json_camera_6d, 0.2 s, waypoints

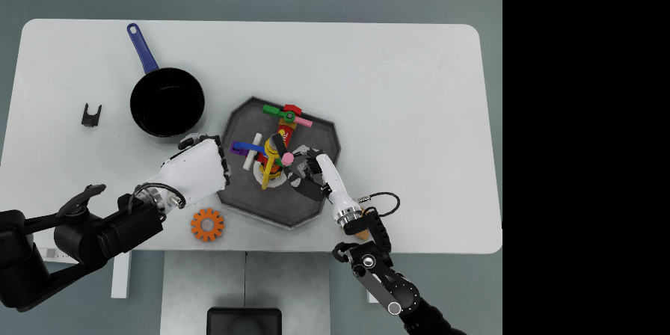R 73 -8 929, -94 -34 3, 33 -90 27, 14, tips -54 120 196, -56 172 188, -64 128 153, -84 130 144, -104 131 134. L -84 5 759, -2 7 100, 95 -32 4, 29, tips 38 126 192, 44 183 195, 56 131 159, 76 135 150, 96 137 141. Camera 993, 0 -24 -97
{"right": {"position": [0.073, -0.008, 0.929], "rotation": [0.069, -0.265, -0.962, 0.330, -0.904, 0.273], "gripper": 0.014, "thumb": [-0.054, 0.120, 0.196], "index": [-0.056, 0.172, 0.188], "middle": [-0.064, 0.128, 0.153], "ring": [-0.084, 0.130, 0.144], "little": [-0.104, 0.131, 0.134]}, "left": {"position": [-0.084, 0.005, 0.759], "rotation": [-0.317, -0.946, 0.063, 0.948, -0.315, 0.038], "gripper": 0.029, "thumb": [0.038, 0.126, 0.192], "index": [0.044, 0.183, 0.195], "middle": [0.056, 0.131, 0.159], "ring": [0.076, 0.135, 0.150], "little": [0.096, 0.137, 0.141]}}

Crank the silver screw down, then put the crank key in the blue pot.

{"right": {"position": [0.073, -0.008, 0.928], "rotation": [0.069, -0.260, -0.963, 0.315, -0.911, 0.268], "gripper": 0.000, "thumb": [-0.054, 0.120, 0.196], "index": [-0.056, 0.172, 0.188], "middle": [-0.064, 0.128, 0.153], "ring": [-0.084, 0.130, 0.144], "little": [-0.104, 0.131, 0.134]}, "left": {"position": [-0.033, 0.014, 0.750], "rotation": [-0.131, -0.989, -0.073, 0.991, -0.133, 0.016], "gripper": 0.035, "thumb": [0.038, 0.127, 0.192], "index": [0.044, 0.182, 0.195], "middle": [0.056, 0.131, 0.159], "ring": [0.076, 0.134, 0.150], "little": [0.096, 0.137, 0.141]}}
